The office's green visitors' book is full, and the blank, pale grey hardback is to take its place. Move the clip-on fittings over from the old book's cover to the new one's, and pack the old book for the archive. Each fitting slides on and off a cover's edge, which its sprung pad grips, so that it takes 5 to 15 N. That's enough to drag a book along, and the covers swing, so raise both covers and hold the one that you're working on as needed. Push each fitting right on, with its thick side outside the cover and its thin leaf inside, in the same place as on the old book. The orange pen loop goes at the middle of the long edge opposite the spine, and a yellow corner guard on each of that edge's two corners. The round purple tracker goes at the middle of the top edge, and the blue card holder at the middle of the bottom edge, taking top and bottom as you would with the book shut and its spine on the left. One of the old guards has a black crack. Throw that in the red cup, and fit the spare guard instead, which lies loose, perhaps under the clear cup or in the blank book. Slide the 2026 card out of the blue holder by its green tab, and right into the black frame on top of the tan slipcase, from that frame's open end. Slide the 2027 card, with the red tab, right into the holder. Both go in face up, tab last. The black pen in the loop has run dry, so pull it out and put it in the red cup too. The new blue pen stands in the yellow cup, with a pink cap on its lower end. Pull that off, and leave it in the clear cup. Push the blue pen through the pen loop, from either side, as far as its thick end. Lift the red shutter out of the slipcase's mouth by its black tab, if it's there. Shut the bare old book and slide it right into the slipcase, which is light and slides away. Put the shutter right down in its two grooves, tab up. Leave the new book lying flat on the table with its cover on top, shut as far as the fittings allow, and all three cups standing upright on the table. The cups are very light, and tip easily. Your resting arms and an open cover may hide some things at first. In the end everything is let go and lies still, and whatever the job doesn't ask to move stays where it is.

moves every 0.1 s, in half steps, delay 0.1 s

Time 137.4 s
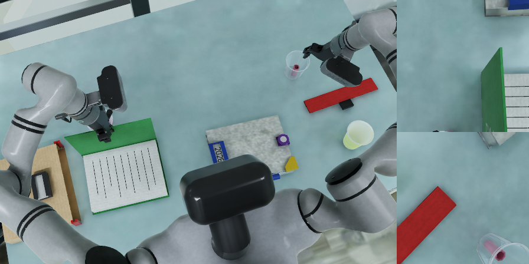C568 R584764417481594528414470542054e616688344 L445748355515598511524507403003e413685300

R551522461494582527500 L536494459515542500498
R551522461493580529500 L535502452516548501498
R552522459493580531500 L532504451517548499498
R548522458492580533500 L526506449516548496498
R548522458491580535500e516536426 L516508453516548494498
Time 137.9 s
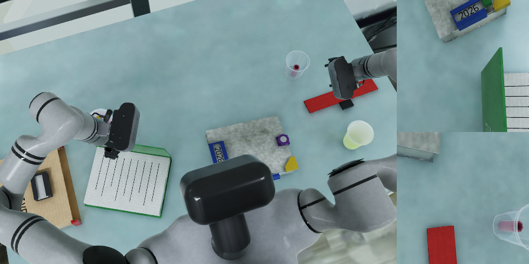C568 R596769408480590538481458589054e626692326 L455747344521596518483521404003e408689291

R548522460493578538500e511538424 L511506457516546494498
R545526455492578539500 L499508462515544492498
R544524457492580541500 L492510464514544490498
R543522461492574541500 L480512471512540489498
R541522460492570541500 L473510477512540487498
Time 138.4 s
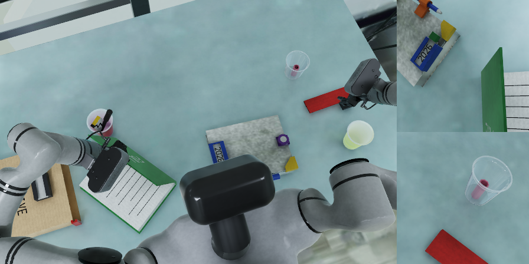C568 R607773398479586547559473576054e629700308 L456749334536591519444537426003e404695277

R535518467493562536500 L465510485512540487498
R530516471493550529500 L462512486510540486498
R520510481496534522500 L461512492507538483498
R517510486497526516500 L459510498505538483498
R508506494500514508500 L461510505505536485498
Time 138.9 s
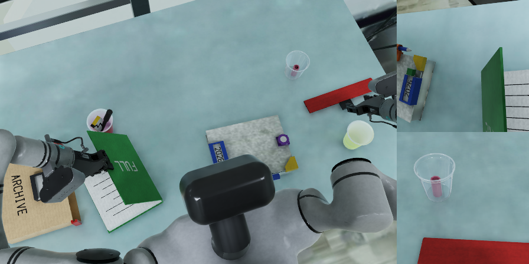C568 R615776391479583552591497541054e627703297 L445753331553584511426552458003e404698273

R503504497 L469508507505534485498
L477508508504528487498
L481508507503520490498
L492504506502510494498
hold
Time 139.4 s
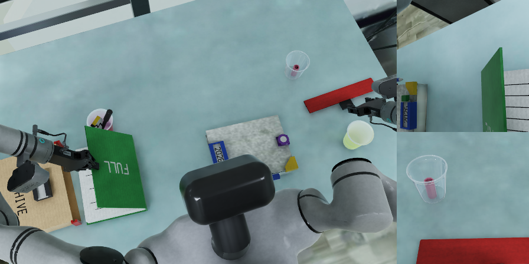C568 R616777391479582553593500537054e627704295 L437756332563578499424561479003e407695285

L504498501
hold
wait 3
R498516508 L502498499500500500526
R495534515 L502500499500500500526
R488540517 L498502499500500500520
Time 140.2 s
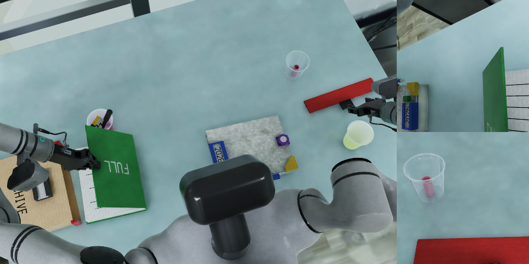C568 R616779392480582553593499537054e626705296 L438755333563578499424561480016e407695286

R488540519 L498502499500500500505
R490534518 L484482499
R490528518 L466462500
R490524518 L484430491492498514500
R489522515 L510408482486498527500
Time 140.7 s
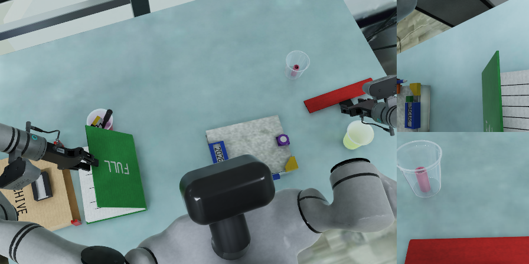C568 R614788396479582553593500537054e623711301 L435750332562578498423560478028e406691288

R492518514 L535450469483502541500e486450492
R492518514 L550502461476498553500e497460510
R493510510 L559534457477498556500
R494502505 L560546462481500557500
L522556469488502540500
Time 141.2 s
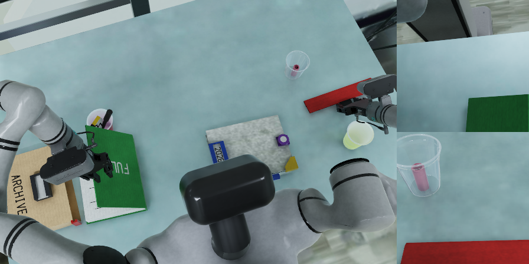C568 R613792398479582553593500537054e622713304 L446746322525595481408516464028e406683290

L486558477495504524500
L451562477496498513500
L437562479e478514456
L434570482e479518452
L441574486
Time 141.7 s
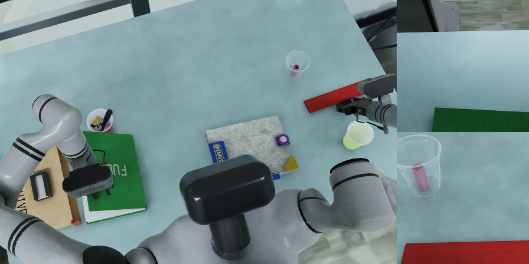C568 R613792398479582553593500537054e622713304 L439761316509597476406500466028e407687291

L456580487
L466584488
L481570492
L489552495
L496532499
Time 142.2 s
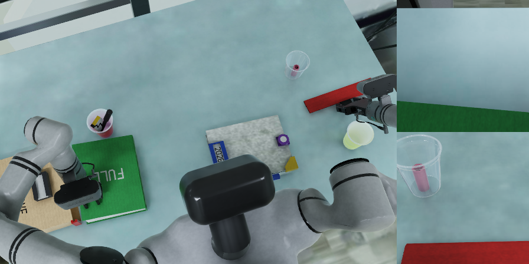C568 R613792398479582553593500537054e622713304 L430780314509597476406500465028e406694285

L496522499
L498510501
L496504499
hold
hold
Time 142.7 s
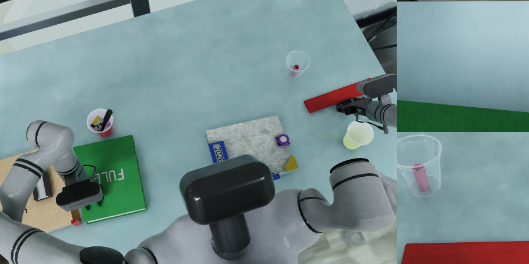C568 R613792398479582553593500537054e622713304 L430783314509597476406500465028e407696284

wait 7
R500500500499500502460 L500480500
R500500500499500502460 L500458500
R500500500500500500460 L502454501
R500500500500500500466 L499462502
R500500500500500500466 L502478501
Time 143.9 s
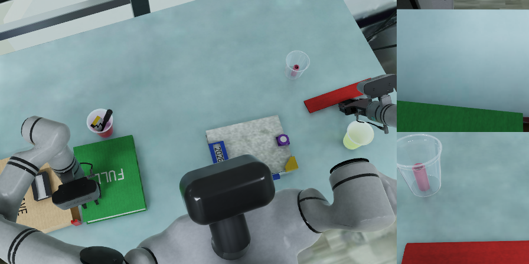C568 R613792398479582553593500537035e622713304 L430777313509597476407500464028e406693284

R500500500500500500466 L502492501
hold
hold
hold
R500476500 L482490505511502503537
R500452500 L462482509521502506537
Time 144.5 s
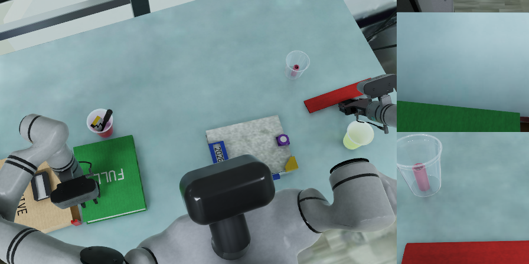C568 R613792398479582552593500537035e622712304 L429775314508597477406500465034e405691282

R494434498501498498490 L428476511536498513524
R486430492499496498490 L408470514547498518507
R444440477497484495490 L395482508548498521500
R410452464494474494490 L395498508548498521500
R391464454494470494490 L411510504541496517500
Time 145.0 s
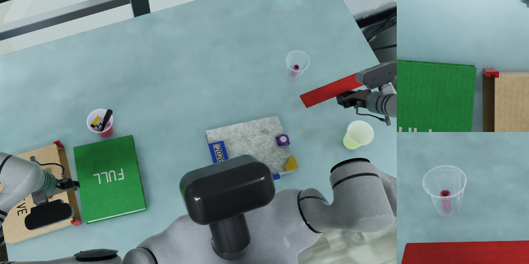C568 R603776396476583550590500544035e626705303 L410769320495599516406501467064e400685258

R391466454494468492490 L429518501536496513500
R386478449494466494490 L452516500524498509500
R385486451495464494490 L468514496517498505500
R385494446497462497490e487518536 L484506504510500503500
R384494448497462497490e481524542 L495504496
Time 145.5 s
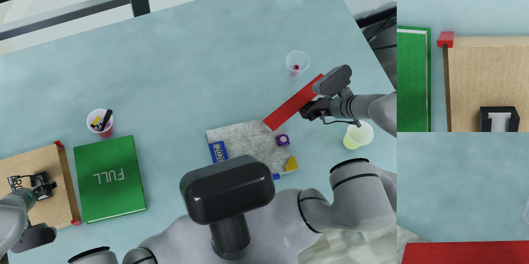C568 R573770382467587536572499569035e627703308 L396771321486591540406500466064e405687237

R381498443496464499490
R378496446498462501490
R381498445499462502490
R380496447499462502490
R379496444499462504490
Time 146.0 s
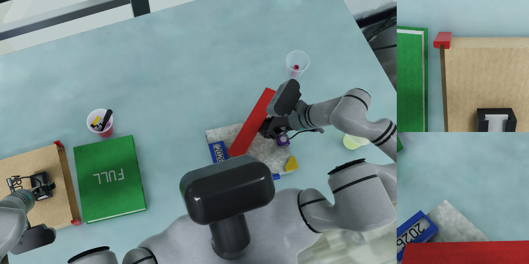C568 R543770367458589520546501589036e620709322 L395772321485591540406500466064e405687236

R378494448500462506490
R377496444500462506490
R377500444500464506490
R380508441502462509490e412540536
R381514439501462511490e412538521
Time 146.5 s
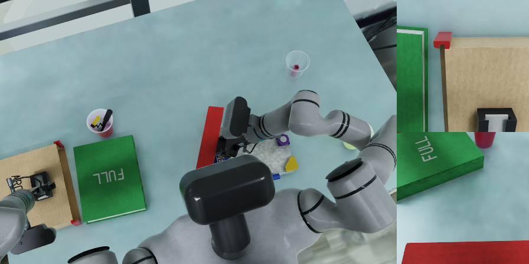C568 R513771353451587504513503599036e602717338 L395772321485591540406500466064e405687237

R388524435499464510490
R392528436500464513490
R408526445501472511490
R422522453502476509490
R444516464500482508490
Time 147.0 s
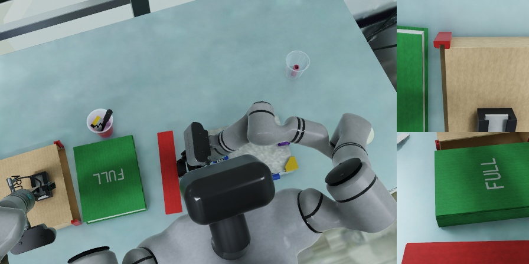C568 R487778338445583489482501598036e584724341 L395772321485591540406500466064e405687237

R459512475498488506490
R481506488
R492500493
hold
hold
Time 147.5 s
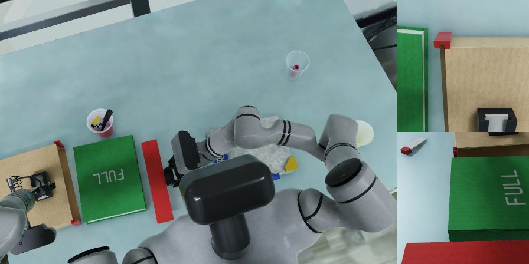C568 R481780333443581484474501597036e578725340 L395772321485591540406500466064e405688237

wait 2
R492516500 L498518508
R486532498 L493536515
R486536498 L494540519
R486532498499502502490 L496534520
R492518498 L498518512
R499506498e503498503 L499506504
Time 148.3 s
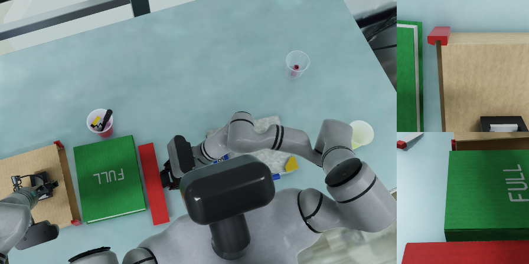C568 R477787333443580485474500597036e576727339 L394779324485591539406500466064e405693240

Re502494507
hold
hold
hold
L500500500501500498460
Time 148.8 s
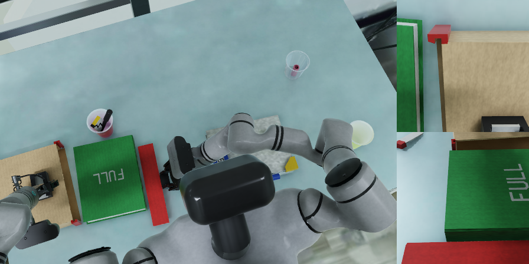C568 R477787333442580485474500597036e577727339 L394780324485591540406500466064e405694240

L500500500501500498460
L498500499500500500460
L499500498500500500460
L499500498500498500460
L498500499500498500460
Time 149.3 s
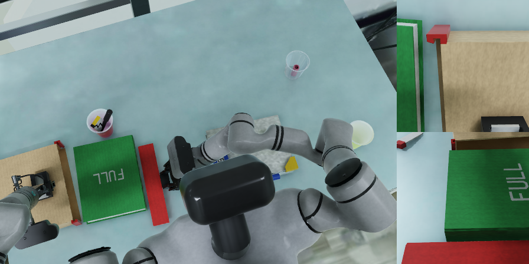C568 R477788333442580485475500597036e577727339 L394780324486591540406500466044e405694240

hold
hold
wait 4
L504500495500506500490
L505500489500510500490
L502500486500510500490
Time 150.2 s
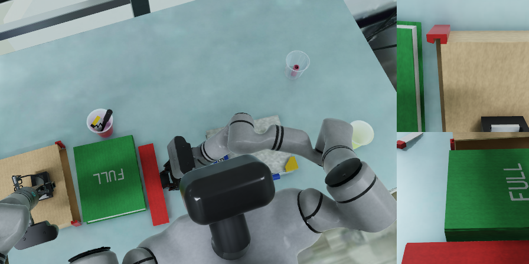C568 R477788333442580485475500597036e577727339 L395780324487591540405500469044e406693240

L502500486500510500490
L498498491
L497500497
hold
hold
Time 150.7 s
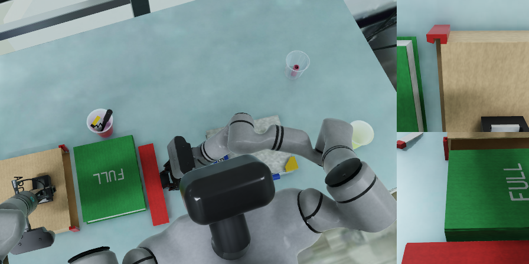C568 R477788333442580485475500597036e576727339 L395780322489591541403500474044e406691237

R490498497
R482498497
R475498492
R475500494
R471498491e476488516
R471496491e475486520
